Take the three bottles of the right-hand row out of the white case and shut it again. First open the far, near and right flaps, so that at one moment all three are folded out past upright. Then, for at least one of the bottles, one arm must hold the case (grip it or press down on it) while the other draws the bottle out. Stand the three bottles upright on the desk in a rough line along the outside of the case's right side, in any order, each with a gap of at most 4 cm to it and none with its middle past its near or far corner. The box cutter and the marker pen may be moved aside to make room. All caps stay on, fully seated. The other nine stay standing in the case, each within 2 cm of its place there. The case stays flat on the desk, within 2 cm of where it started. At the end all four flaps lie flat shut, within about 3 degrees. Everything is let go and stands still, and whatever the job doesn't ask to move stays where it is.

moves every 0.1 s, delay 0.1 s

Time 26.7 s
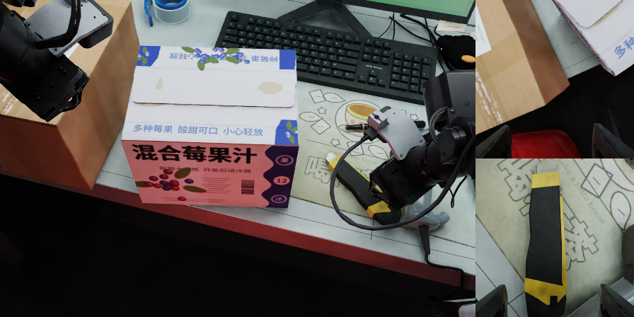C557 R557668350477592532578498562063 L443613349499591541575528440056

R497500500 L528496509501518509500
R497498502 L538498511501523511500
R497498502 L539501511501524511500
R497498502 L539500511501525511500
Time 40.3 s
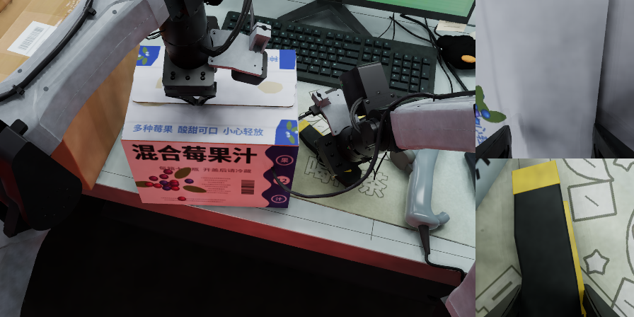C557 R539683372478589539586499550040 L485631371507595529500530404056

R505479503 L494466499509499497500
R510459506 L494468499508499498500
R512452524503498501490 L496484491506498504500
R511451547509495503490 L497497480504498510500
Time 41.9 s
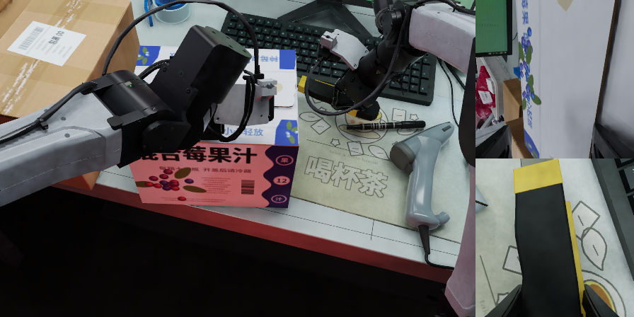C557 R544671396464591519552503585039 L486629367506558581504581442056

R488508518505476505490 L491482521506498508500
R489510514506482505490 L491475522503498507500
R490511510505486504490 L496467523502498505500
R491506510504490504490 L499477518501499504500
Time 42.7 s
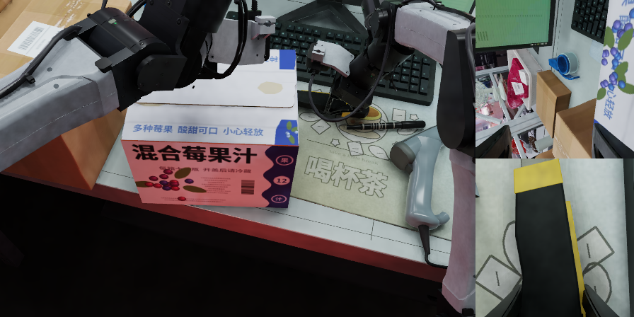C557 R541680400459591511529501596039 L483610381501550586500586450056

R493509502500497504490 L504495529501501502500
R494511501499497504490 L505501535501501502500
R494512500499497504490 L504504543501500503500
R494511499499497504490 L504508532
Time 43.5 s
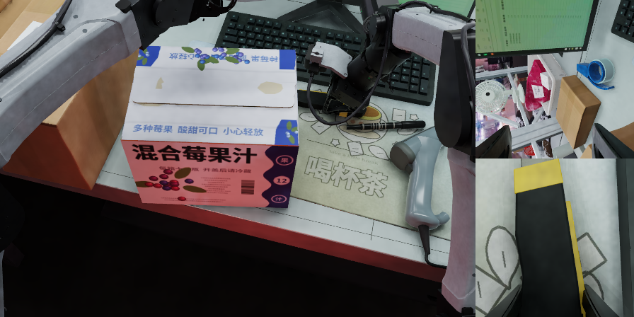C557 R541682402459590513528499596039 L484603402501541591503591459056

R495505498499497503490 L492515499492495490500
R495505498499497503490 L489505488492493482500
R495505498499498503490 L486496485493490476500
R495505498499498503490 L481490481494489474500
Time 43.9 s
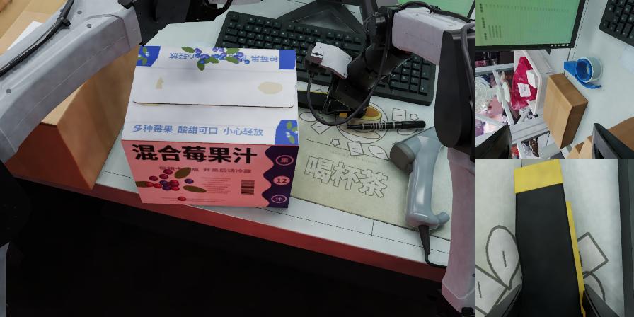C557 R541682402459590513528499596039 L481609403500549587509587451056

R495505498498498503490 L479488479494488473500
R495504498498497503490 L478493477493488473500
R495504498499497503490 L479502477491489473500
R495504498499497503490 L479509477490489474500
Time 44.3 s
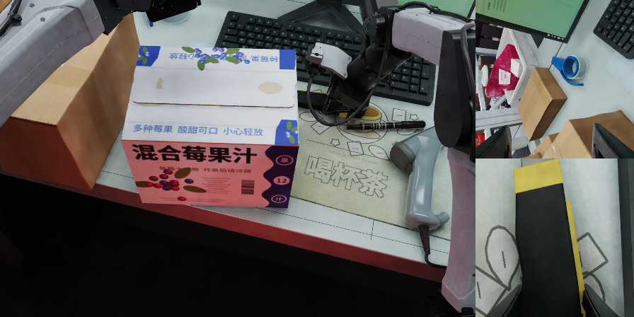C557 R541682402459590513528499596039 L474604397504554584535578449056

R495504498498498503490 L479512477489489474500
R495504498498498503490 L478512476487488476500
R495504498499498503490 L478511475486488477500
R495504498499497503490 L477511475485488477500
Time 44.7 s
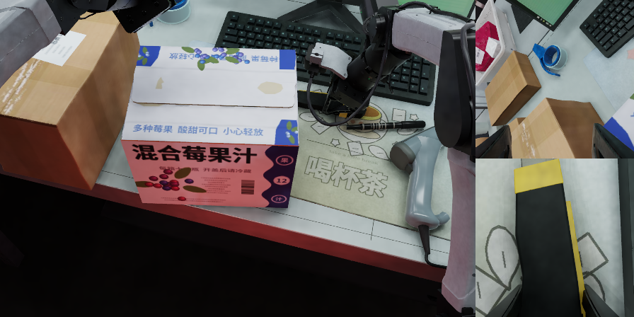C557 R541682402459590513528499596039 L464605389508563577560559446056

R495505498498497503490 L476512475485488478500
R495504498499497503490 L474513475485488478500
R495504498499498503490 L474513474485488478500
R495504498498498503490 L475514475485489479500
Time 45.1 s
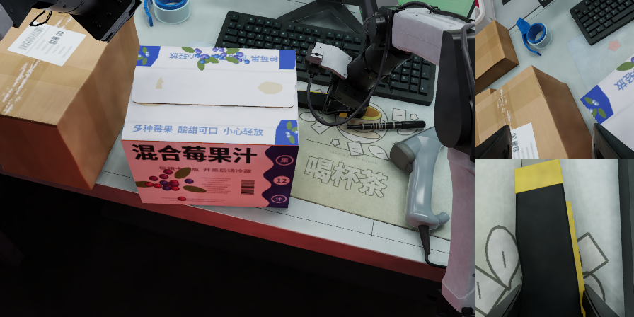C557 R541682402459590513528499596039 L453607382512572568577537448056

R495504498498498503490 L480513477487490481500
R495504498499497503490 L485513480488492484500
R495504498499497503490 L489514483490494487500
R495504498499497503490 L491513486491495489500
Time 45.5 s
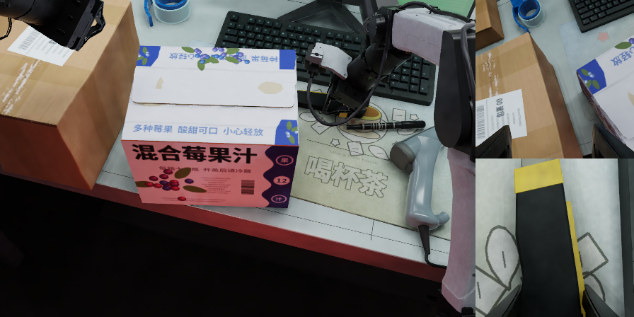C557 R541682402459590513528499596039 L446607377516576563586520453056

R495504498498498503490 L492513487492496491500
R495504498498498503490 L494512488493497493500
R495504498499498503490 L495512489493497494500
R495504498499498503490 L495511490494498495500
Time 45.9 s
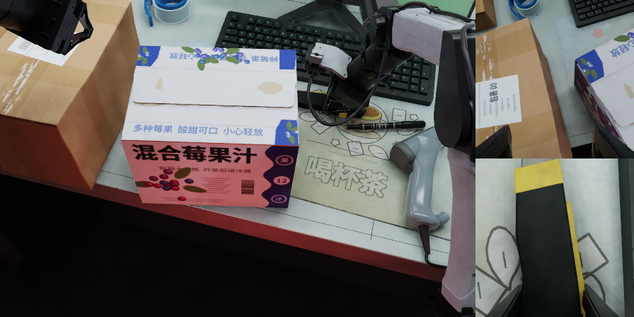C557 R541682402458590513528499596039 L442609374520578559589510456056

R496504498498498503490 L495511491494497495500
R496504498498498503490 L494511490494497495500
R496504499499498503490 L496511491495498496500
R496505499499498503490 L498511493496499497500
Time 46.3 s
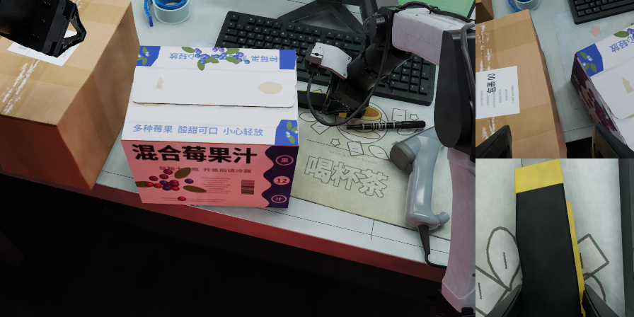C557 R540682401458590513528499596039 L440609372522579558590506458056

R496505498498498503490 L501510495496499498500
R496505498498498502490 L501510496496499499500
R496505499498498502490 L501510496496499499500
R496505499499498502490 L501509497497499499500
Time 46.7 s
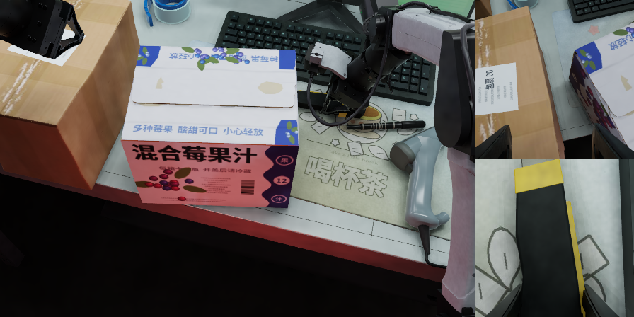C557 R540682401458590513527499596039 L440609372523579557591504458056

R496504499499498502490 L501509497497499499500
R497505499498499502490 L500509497497499500500
R496505499498499502490 L500509497497500500500
R496504499498499502490 L500509497497500500500
R497504499499498502490 L501509497497499500500
R496505499499498502490 L500509497497499500500
R496504499499498502490 L500509497497499500500
R497504499498499502490 L500509497497499500500
R497504499498499502490 L500509497497500500500
R496504499498499502490 L500509497497500500500
R497504499499498502490 L500509497497499500500
R497504499499498502490 L500509497497499500500
R497505499498498502490 L500509497497499500500
R496505499498499502490 L500509497497499500500
R496504499499499503490 L500509497497499500500
R497504499498499502490 L500509497497499500500
R497505498498498502490 L500509497
R497504499499498502490 L500506498
R496504499499499502490 L500503499
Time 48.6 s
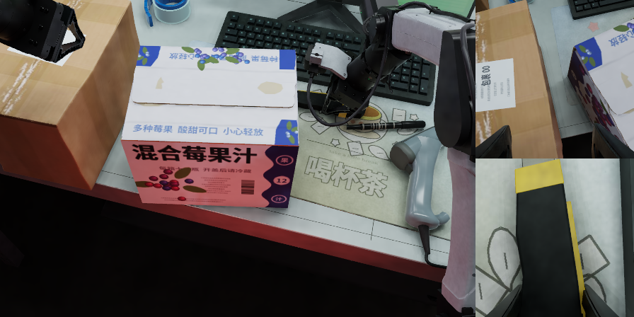C557 R540682401458590513527499596039 L440611371523580555591503458056

R496504499498499502490 L501502499
R497504499498499502490 L501502499
R497505499499499502490 L510504494499506506500
R497504499499498502490 L520505489498512511500
R497504498498498502490 L527506487498517516500
R496504499498499502490 L529503490500519519500
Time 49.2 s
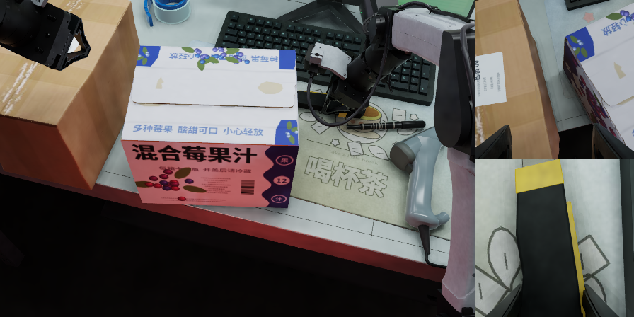C557 R540682401458590513527499596039 L445613366523584549587505451056

R496504499498499502490 L527501495502519520500
R497504499499499502490 L526503498502519521500
R497504499499499502490 L526506500502519522500
R497504499498499502490 L527506501502520522500
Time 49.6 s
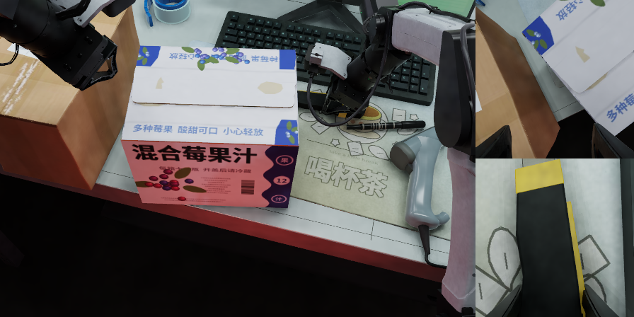C557 R540682401458590513527499596039 L455614362517588545572519434056

R497504499498499502490 L526506503501520521500
R496504499499499502490 L526506504501520521500
R497504499499499502490 L527507505500521519500
R497504499498499502490 L528508505499522517500
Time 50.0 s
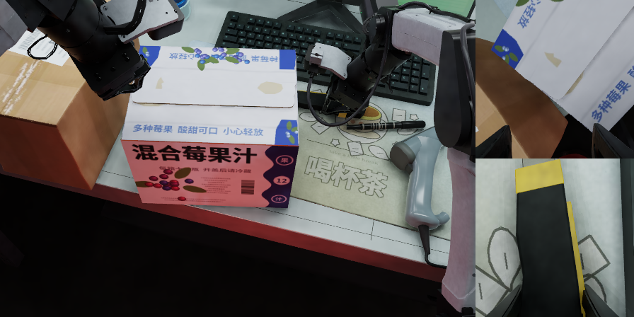C557 R540682401458590513527499596039 L463617360509591539552529420056

R497504499498499502490 L528508505498523516500
R497504499499499502490 L529509505498524515500
R497504499499499502490 L531511505498525515500
R497504499498499502490 L532513506498525515500
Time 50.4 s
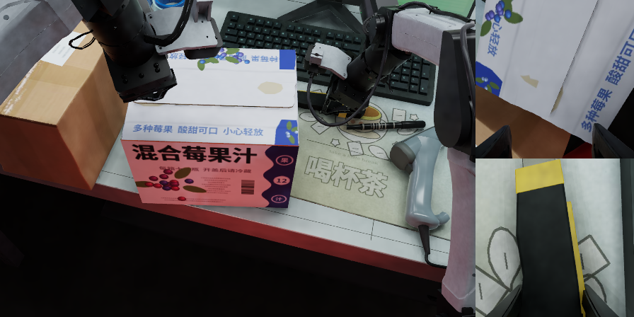C557 R540682401458590513527499596039 L471619360505594534532531410056

R497504499498499502490 L532519510497524512500
R496504499499499502490 L531525515497522509500
R497504499499499502490 L523528516496516506500
R497504499498499502490 L517528515495512504500
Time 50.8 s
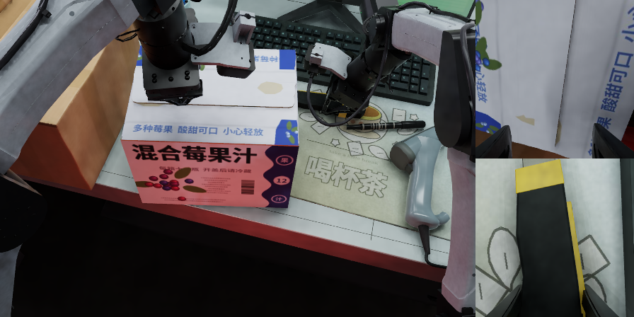C557 R540682401458590513527499596039 L479625362502596529509529405056

R497504499498499502490 L512524511496509503500
R497504499499499502490 L510522509496506501500
R497504499499499502490 L508521507496505501500
R497504499498499502490 L507523508495503502500
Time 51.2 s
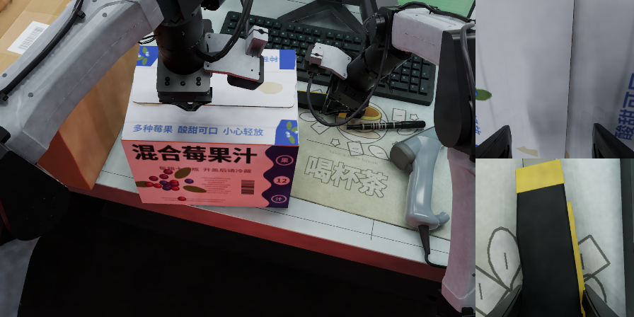C557 R540682401458590513527499596039 L482631365501597525501525403056

R497504499498499502490 L505525508495502503500
R496504499499499502490 L504524509495502503500
R496504499499499502490 L503516508497502502500
R497504499498499502490 L503515511
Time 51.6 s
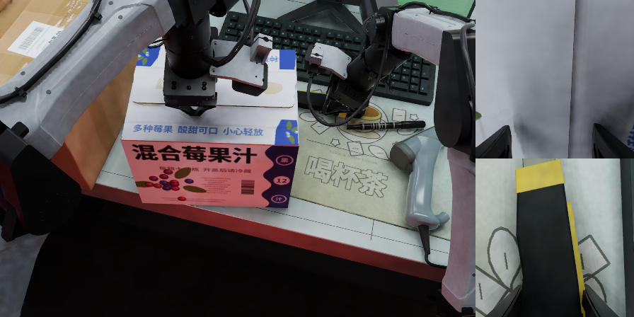C557 R540682401458590513527499596039 L483635366499598522500522402056

R497504499498499502490 L502515513499501501500
R497504499499499502490 L501516514
R497504499499499502490 L501516516500501501500
R497504499498499502490 L501516518
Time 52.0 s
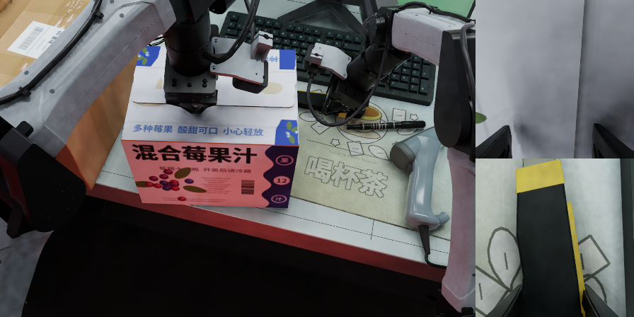C557 R540682401458590513527499596039 L483635367500598522500522402056

R497504499498499502490 L501516518501501500500
R497504499499499502490 L501516515
R497504499499499502490 L500517510
R497504499498499502490 L500517510
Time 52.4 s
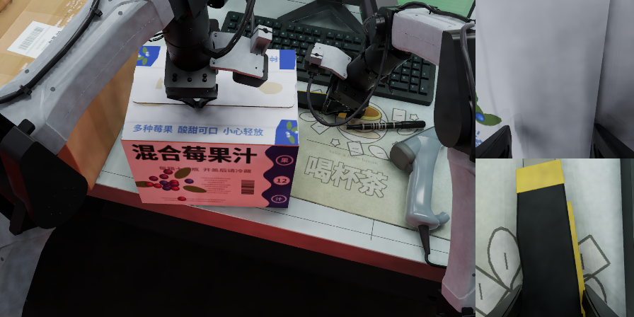C557 R540682401458590513527499596039 L484635369502597524500524403056

R497504499498499502490 L500517510
R497504499499499502490 L500517510
R497504499499499502490 L500517510
R497504499498499502490 L500517510
R497504499498499502490 L500517510
R496504499499499502490 L500517510
R497504499499499502490 L500517510
R497504499498499502490 L500517510
R497504499498499502490 L500517510
R497504499499499502490 L499517510
R497504499499499502490 L500517510
R497504499498499502490 L499517510
R497504499499499502490 L499517510
R496504499499499502490 L500517510
R497504499498499502490 L500517510
R497504499498499502490 L500517510
R497504499499499502490 L500517510
R497504499499499502490 L499517510
R497504499498499502490 L500517510
R497504499498499502490 L499517510
R497504499499499502490 L499517510
R497504499499499502490 L500517510
R497504499498499502490 L500517510499500503500
R497504499498499502490 L499509510501500501500
R497504499499499502490 L499500511504500499500
R497504499499499502490 L499492511506500497500
R497504499499499502490 L499484511509500496500
R497504499498499502490 L499474511511500495500
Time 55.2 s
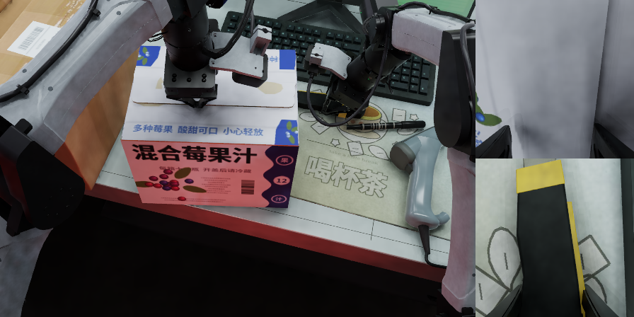C557 R540682401458590513527499596039 L484635369503597524499524403056

R497504499498499502490 L499464511514500493500
R497504499499499502490 L499458511514500493500
R497504499499499502490 L498456511513500494500
R497504499499499502490 L498469511510500497500
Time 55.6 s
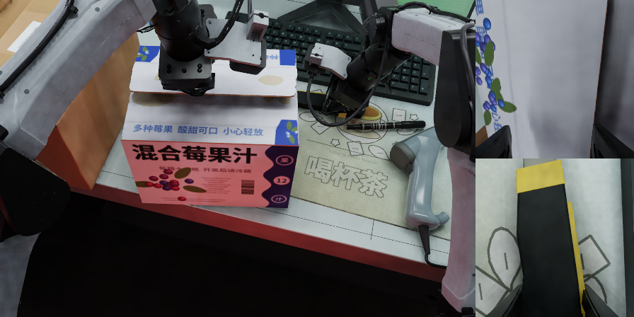C557 R540682401458590513527499596039 L484626370510594532501532405056

R497504499498499502490 L498486508506500499500
R497504499498499502490 L499501506
R497504499499499502490 L498503505
R497504499499499502490 L498503505
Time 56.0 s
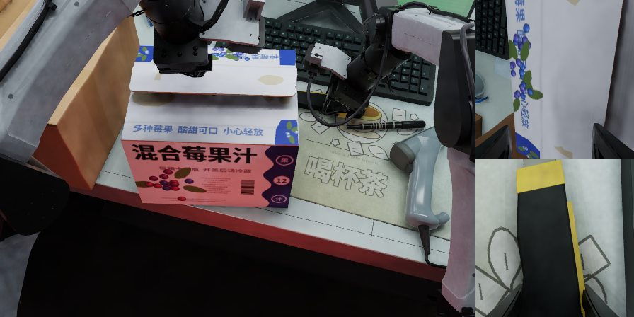C557 R540683401458590513527499596039 L484620372513592538503538407056

R497504499499499502490 L498502505
R497504499498499502490 L498501505
R497504499499499502490 L498501505
R497504499499499502490 L498501505
R497504499499499502490 L498501505
R497504499499499502490 L498501505
R497504499499499502490 L498501505
R497504499499499502490 L498501505
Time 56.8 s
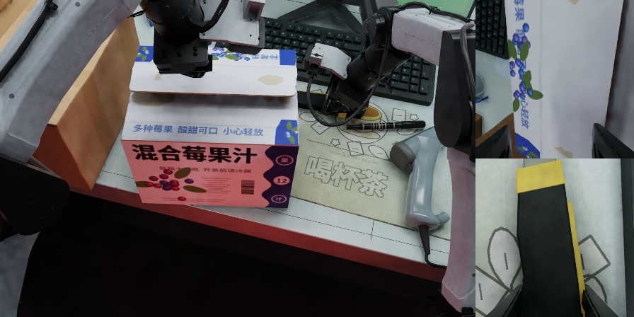C557 R540683401458590513527499596039 L484620372513592538503538407056

R497504499498499502490 L499501504
R497504499 L499501504
R497504499 L499501504
R498503499 L499501504
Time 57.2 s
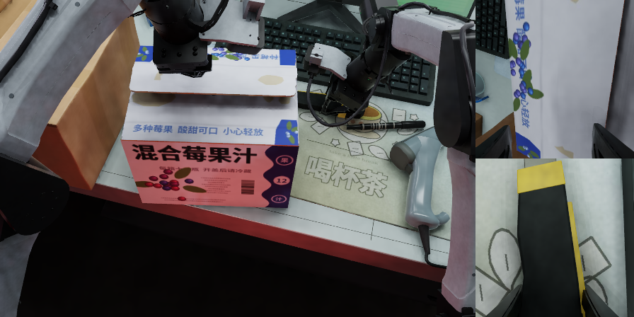C557 R540683401457590513527499596039 L484620372512592538503538407056

R498503499 L499502504
R498503499 L499501504
R498504499 L499501504
R498503499 L499501504
R498503500 L499501504
R498503500 L499501504
R498503500 L499501504
R498503500 L499501504
R498503500 L499505490502499507500
R499503499 L500509475502499513500
R499503499 L499507472502499513500
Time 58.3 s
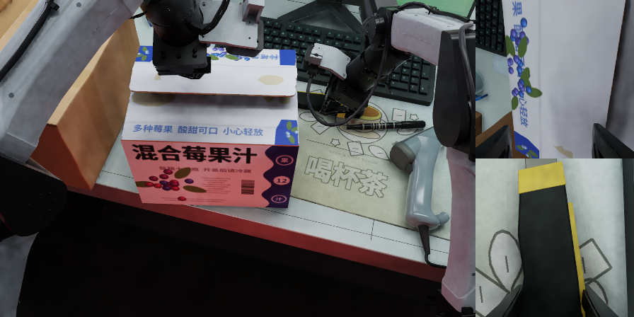C557 R540683401457589512526500596039 L483622371508592537502537407056

R499503499 L503506477513499508500
R499503499 L499510486522498504500
R499503499 L493515486525497504500
R499503499 L491515488525497504500
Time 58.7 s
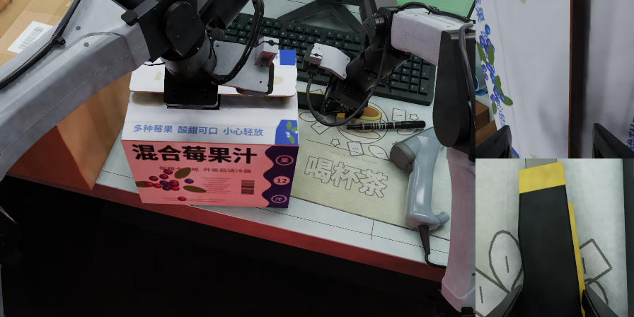C557 R540683401456589512526500596039 L485628365504587550498550413056

R499503499 L491514492525496505500
R500503499 L490513495525496505500
R500503499 L491505505525497505500
R500503499 L490504514524497507500
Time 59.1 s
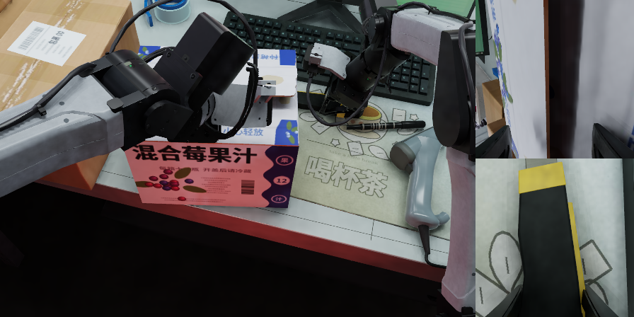C557 R540683401456589512526500596039 L485631364506567574503574432056

R500503499 L491499521517498509500
R500503499 L491493523510498510500
R500503499 L494472527505499508500
R500503499 L496454534503499506500
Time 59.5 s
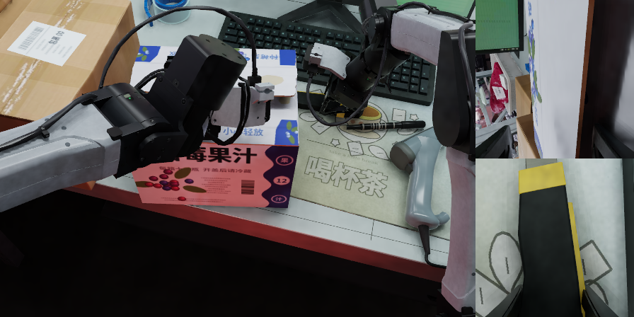C557 R539683401456589512526500596039 L484628371502553585500585447056

R500503499 L501441544503500502500
R500503499 L504441551503500500500
R500503499 L505463552503501500500
R501503499 L506482549503502501500
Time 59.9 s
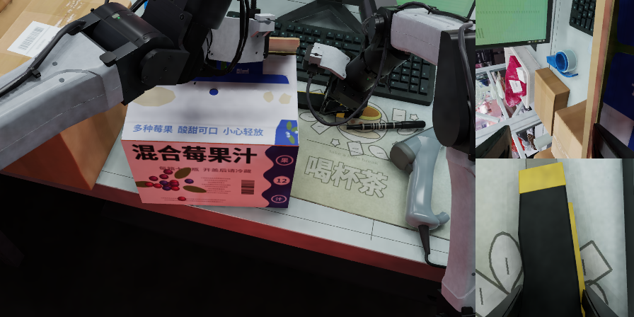C557 R539683401456589512526500597039 L483610383499551586501586449056

R501503499 L506493545503503502500
R500503499 L506497532502503502500
R500503499 L506504533504503501500
R501503499 L506507538507502500500
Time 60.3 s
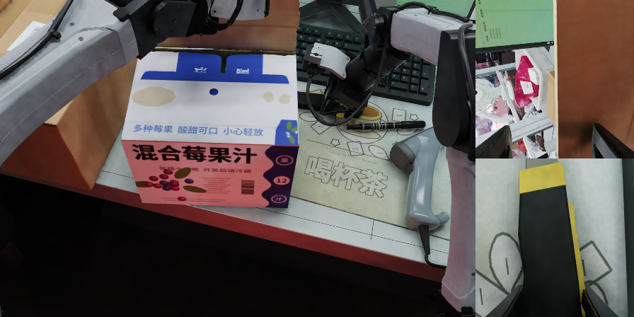C557 R539683401456589512526500597039 L483607396499548588500588452056

R501503499 L505510538506502501500
R501503499 L498509518500499496500
R501503499 L494501500495496488500
R501503499 L490492489494493480500
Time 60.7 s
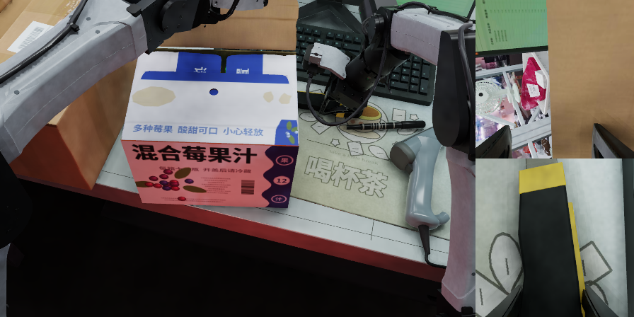C557 R539683401456589512526500597039 L482611404499547588502588453056

R501503499 L487483486495491475500
R501503499 L483476483497490472500
R501503499 L481471481498489470500
R501503499 L480475478497489470500
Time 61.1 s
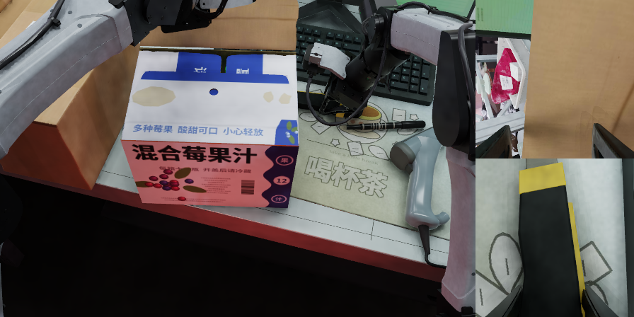C557 R539683401456589512526500597039 L476609400500554584525582448056

R501503499 L480488477494490471500
R501503499 L481499477491490473500
R501503499 L481503478490490473500
R501503499 L480503477489489474500
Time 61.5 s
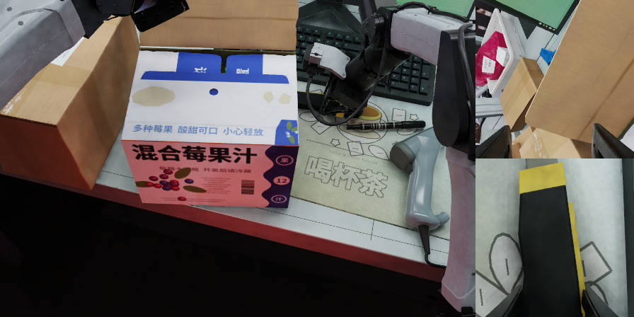C557 R539683401456589512526500597039 L468607393505560580550568446055

R501503499 L479502476488489475500
R501503499 L478501476488489476500
R501503499 L478501476488488477500
R501503499 L476503476487488477500
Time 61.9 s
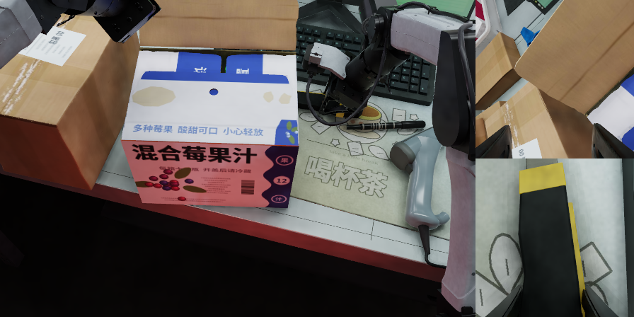C557 R539683402455589512526500597039 L460608386507568573567551446055

R501503499 L476503475487489477500
R501503499 L476504476488490478500
R501503499 L481503478490491480500
R501503499 L486504481491493482500
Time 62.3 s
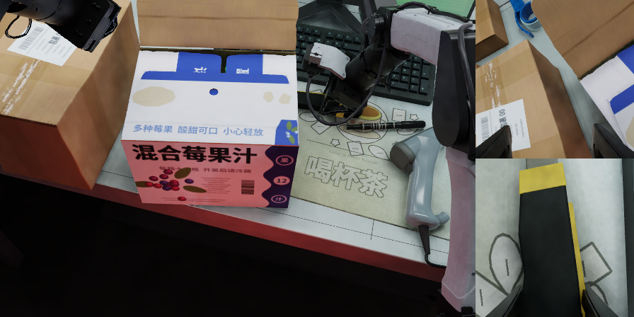C557 R539683402455589512526500597039 L449609379512576564582529451055

R501503499 L490504484492495485500
R501503499 L493504486493496488500
R501503499 L495503488495498490500
R501503499 L496502490496498492500
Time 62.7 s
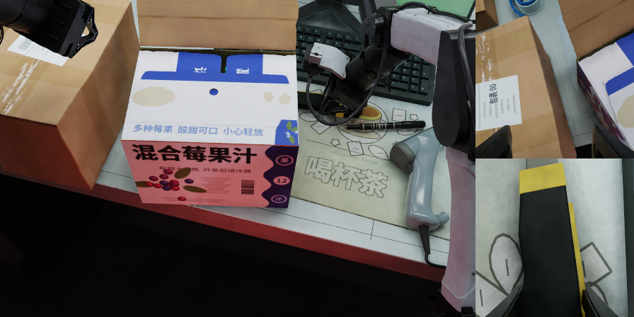C557 R539683402455589512526500597039 L443611374518579559589513456055

R501503499 L496502491496498493500
R501503499 L497502492496499494500
R501503499 L496502492497499494500
R501503499 L496502492497499494500
